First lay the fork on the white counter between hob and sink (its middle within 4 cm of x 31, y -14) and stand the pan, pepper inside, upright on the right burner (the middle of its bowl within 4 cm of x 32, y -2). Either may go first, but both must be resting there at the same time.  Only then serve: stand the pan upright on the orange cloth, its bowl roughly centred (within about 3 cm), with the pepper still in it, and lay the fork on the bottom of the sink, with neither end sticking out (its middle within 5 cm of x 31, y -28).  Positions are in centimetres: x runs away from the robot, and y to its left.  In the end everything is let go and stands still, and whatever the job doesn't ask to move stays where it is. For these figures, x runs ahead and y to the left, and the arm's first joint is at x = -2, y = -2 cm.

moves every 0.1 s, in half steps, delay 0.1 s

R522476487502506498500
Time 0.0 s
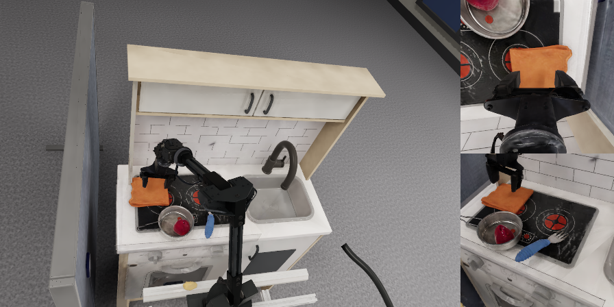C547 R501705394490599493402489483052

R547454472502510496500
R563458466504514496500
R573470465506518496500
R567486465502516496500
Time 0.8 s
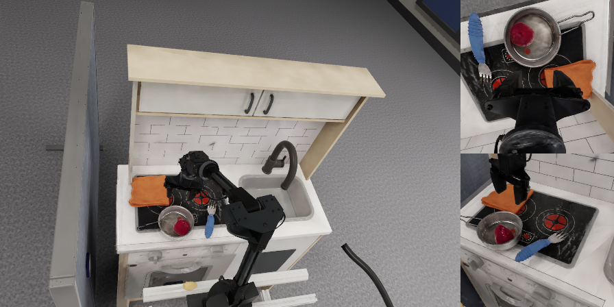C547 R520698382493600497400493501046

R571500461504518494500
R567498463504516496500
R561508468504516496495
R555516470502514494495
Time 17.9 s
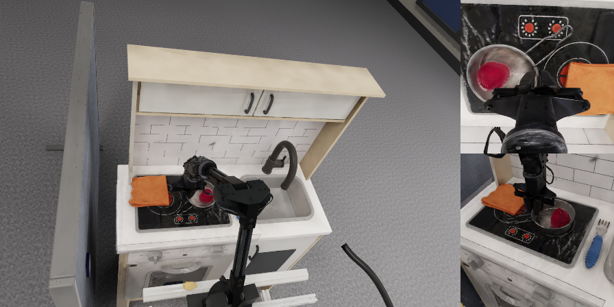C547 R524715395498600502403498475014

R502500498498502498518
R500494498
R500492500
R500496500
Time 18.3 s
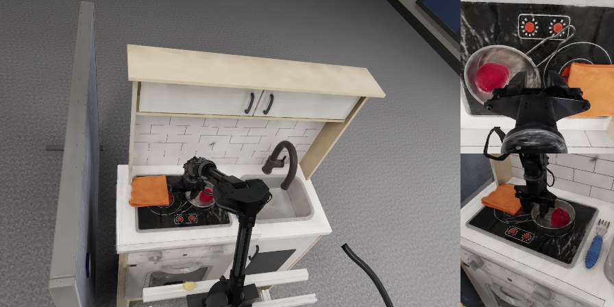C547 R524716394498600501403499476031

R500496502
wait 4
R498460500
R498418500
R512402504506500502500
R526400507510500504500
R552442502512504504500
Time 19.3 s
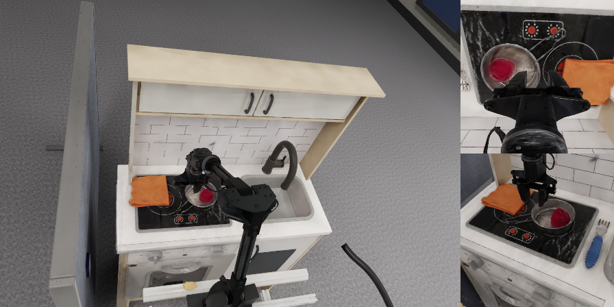C547 R526701393499600500403499475031

R570476501516504503500
R572492497512506504500
R572498495510506504500
R576498495512506504500
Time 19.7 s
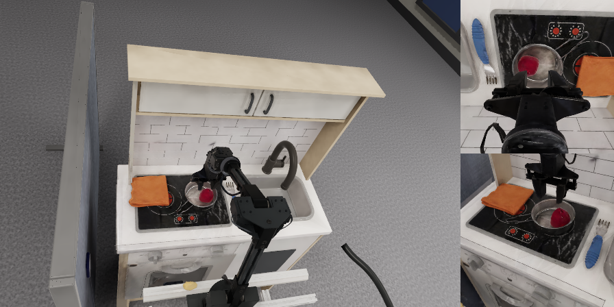C547 R539698394497600509403499476031

R572500493510506502500
R572502493510508504506
R574504493512506504506
R570502491510506504500
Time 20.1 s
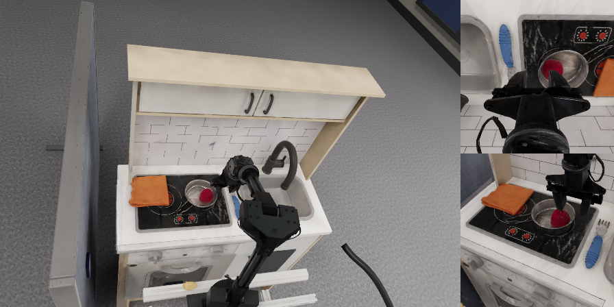C547 R553699393495598517403499478037

R558520494508506502500
R544536494506506502500
R534538493504504502500
R528534493
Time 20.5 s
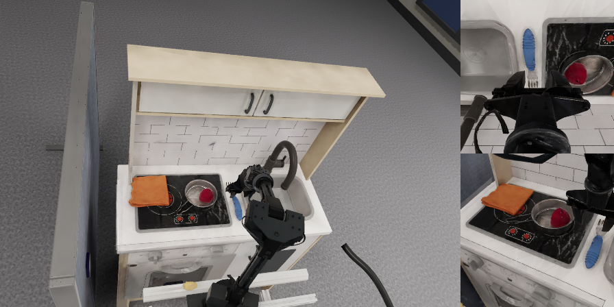C547 R562701393495597524402500479037

R516526491
R508526494
R504526496
R502528494
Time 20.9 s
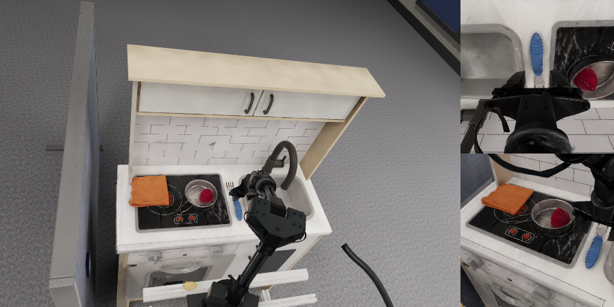C547 R565705393495597526402500480037

R502524494
R502522494498502502500
R502522494
R502524496
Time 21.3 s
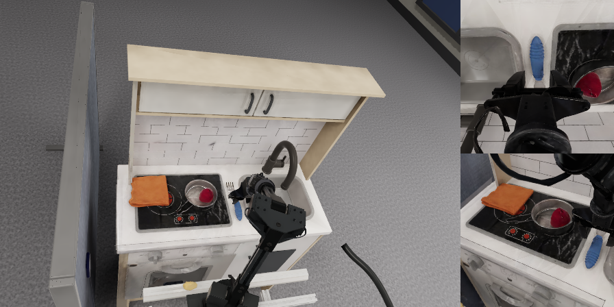C547 R565708393495596526402500481037

R502520494
R502512496
R502508494
R502506496
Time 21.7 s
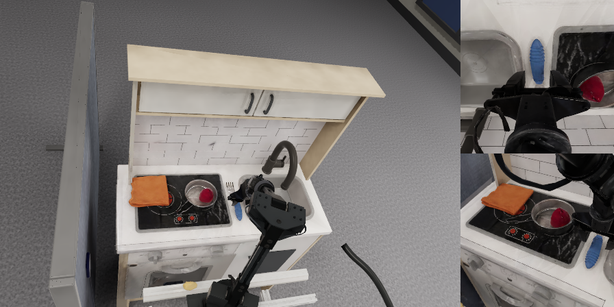C547 R565710393495597525402500481037

R502506498
R502506496
R500506496
hold
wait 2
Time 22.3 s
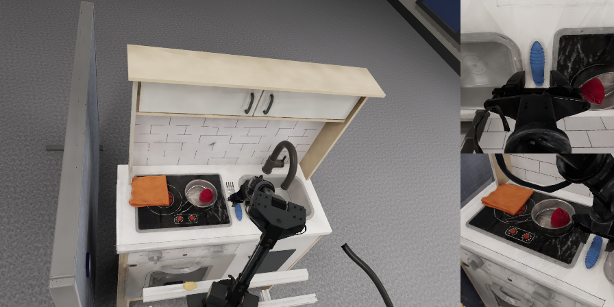C547 R565711392494597525402499481037

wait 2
R500512500
R500520500
R498522498
R500514498
R498510500
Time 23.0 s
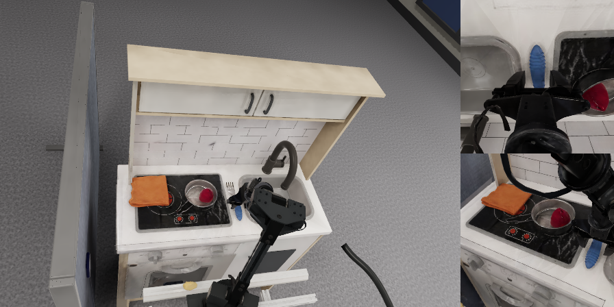C547 R565714392494597525402499481037

R498512502
R498516500
R498516498
R498514498
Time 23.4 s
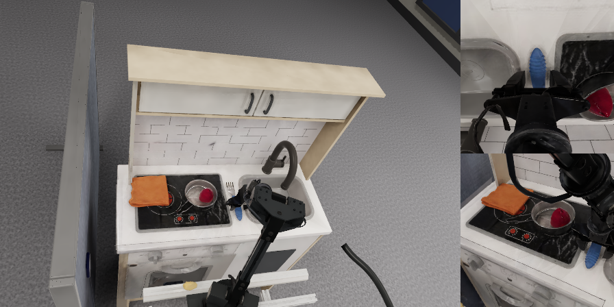C547 R565717393495597525402499482037

R498508500
hold
hold
hold
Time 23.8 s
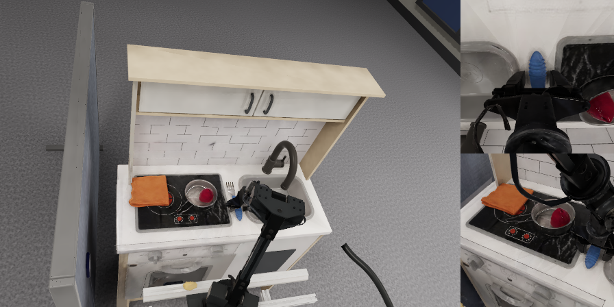C547 R565718392494597525402499482037

R498500500500498500462
R498498502502498500462
R500500500500500500476
R500500500500500500477
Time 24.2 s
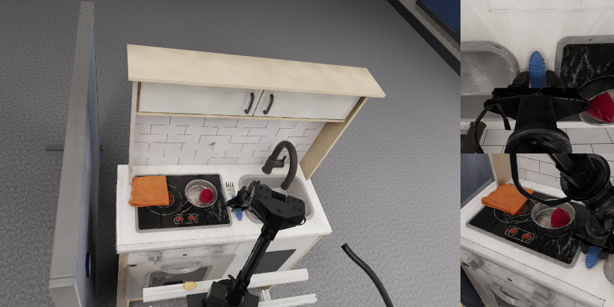C547 R565718392494597525402499481024

R500500500500500500477
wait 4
R502460502500508500490
R504420506500514500490
R517426513504524498490
R527440527512534498490
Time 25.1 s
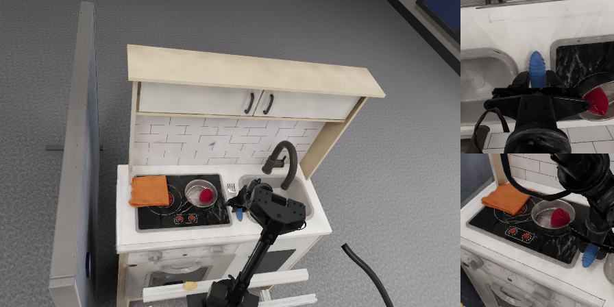C547 R565713391495598521401497489024

R531468523508538498490
R537482523508540498490
R539486522508538498490
R539490520506538498490
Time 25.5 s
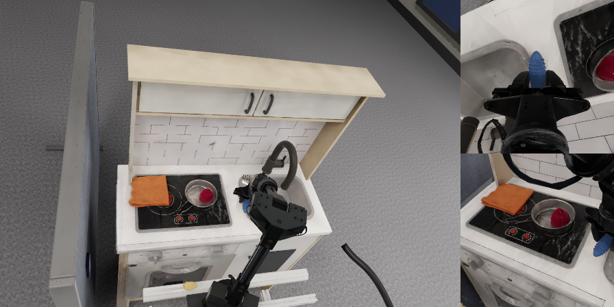C547 R571708394503597526402498519024

R537492521506538498490
R537496521506538498490
R537500521504540496490
R537502521504540496490
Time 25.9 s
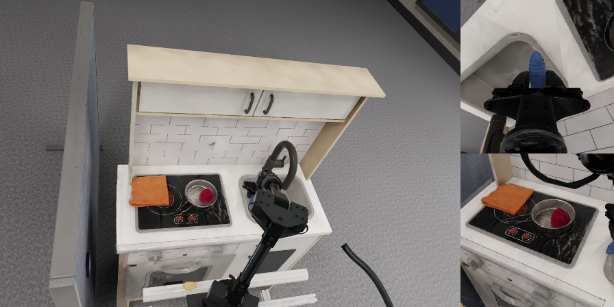C547 R577707397511596526410498543024

R535508523504538498490
R537516521504538498490
R533538521502536496490
R529556523502536498490
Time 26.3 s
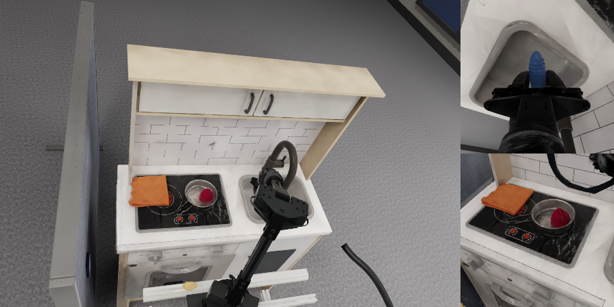C547 R584711401521595523428498570024

R519542515502520498490
R515542513500510498490
R517546517502512498490
R517552517502510500490
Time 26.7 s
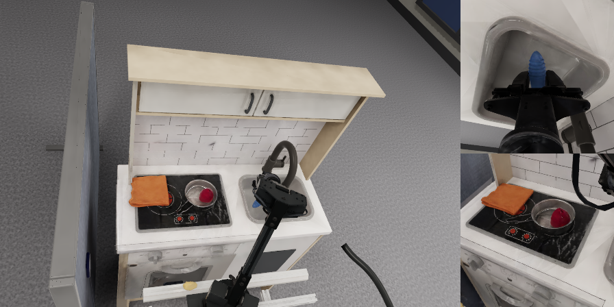C547 R587720403524595521437499577024

R512546512500508500490
R512522510502506498490
R512516510
R514516511
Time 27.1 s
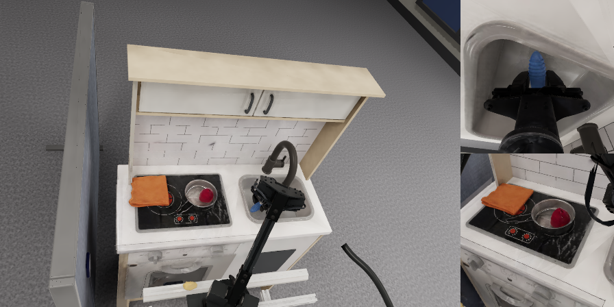C547 R588728405525595519440499580024

R514518509
R514514507
R512508510
R512508510
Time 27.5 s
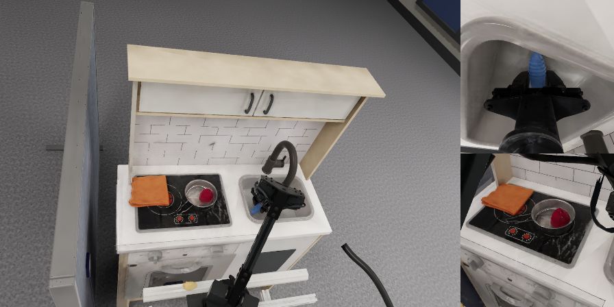C547 R590732405525595519440499580024

R510510510
R512508510
R510504508
R508502506502502500523
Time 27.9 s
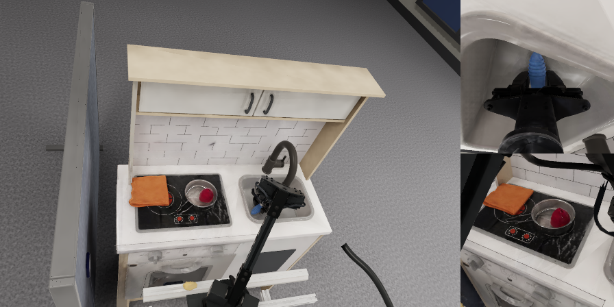C547 R590734406525595520440499580024

R506502504500502500523
R506502502500502500518
R506500502
R506500502
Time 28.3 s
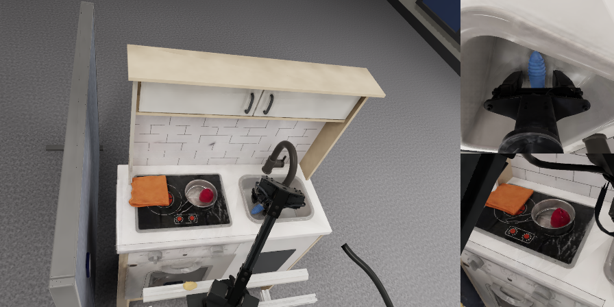C547 R591734406525595520440499580045

R506498504
hold
hold
hold
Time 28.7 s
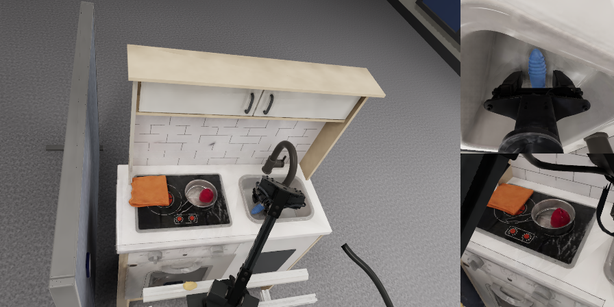C547 R591734407525595520441498581045

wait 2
R492456498500496500500
R482414495500492500500
R474390493500488502500
R468376499504480502500
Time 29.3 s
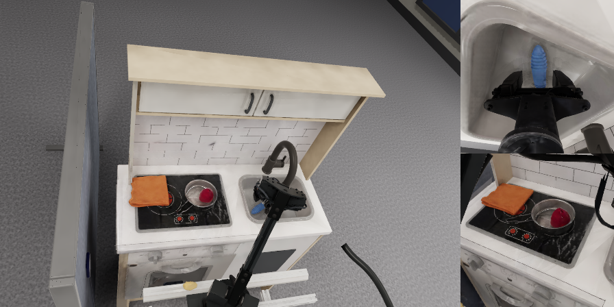C547 R591726405524595519439499579045

R456384494502474502500
R444392490500468504500
R432420491498468506500
R426444491496468504500
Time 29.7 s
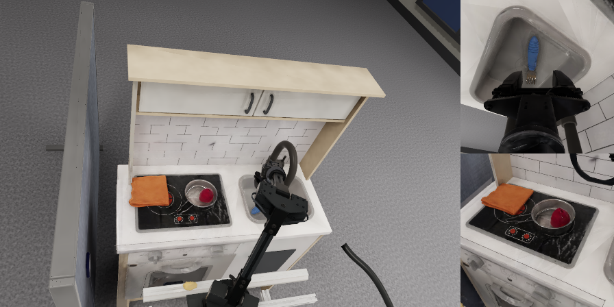C547 R582704404517596522425498566045

R434466489494472504500
R430474491496472504496
R423478487494470504500
R430482489494474504500
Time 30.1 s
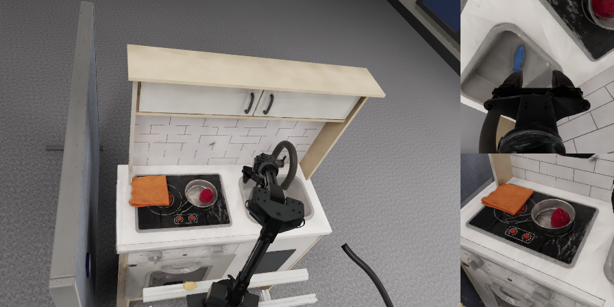C547 R572700403511597520415499553043

R428484489494472504500
R423484485494468504500
R431486487494472504500
R429488485494474502495
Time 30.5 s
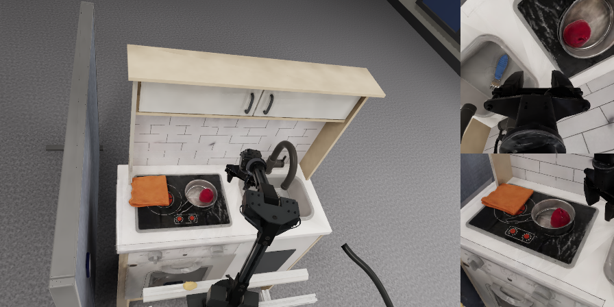C547 R557698401504599516406499535042

R423492485492470502495
R432490489494472502500
R430490489494472502500
R423494487492468502500
